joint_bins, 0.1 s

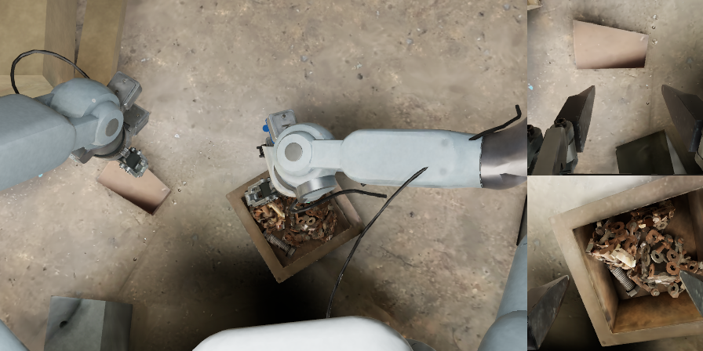R joints 0 60 -74 96 139 -23 56, 347 -32 158, -1 11 -99, 20 -97 -11, 90. L joints -36 -52 112 -94 -114 42 -13, 423 232 214, -1 0 -100, -60 -80 1, 56. Camera 107 20 1450, 21 -2 -98, -10 -99 0

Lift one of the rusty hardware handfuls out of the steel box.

126 128 129 128 129 132 127 208 128 128 128 128 128 128 128 139
